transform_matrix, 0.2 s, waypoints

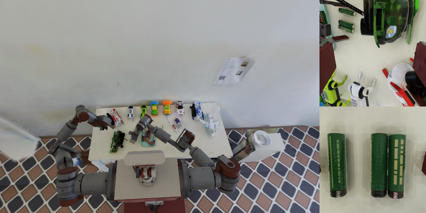R 424 157 19, 10 31 -94, 95 -32 -1, 81. L 443 322 192, -5 -42 -91, 13 90 -42, 60. Camera -123 -46 1410, 52 -3 -85, -5 -100 0
right matrix: 0.308 0.946 0.099 0.424 0.893 -0.323 0.313 0.157 0.328 -0.008 -0.945 0.019; gripper: 0.081
left matrix: -0.990 0.127 -0.055 0.443 0.138 0.899 -0.417 0.322 -0.004 -0.420 -0.907 0.192; gripper: 0.060

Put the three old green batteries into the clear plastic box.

right matrix: 0.305 0.947 0.102 0.425 0.895 -0.322 0.310 0.158 0.326 -0.004 -0.945 0.017; gripper: 0.079
left matrix: -0.989 0.130 -0.067 0.439 0.146 0.898 -0.415 0.320 0.007 -0.420 -0.907 0.188
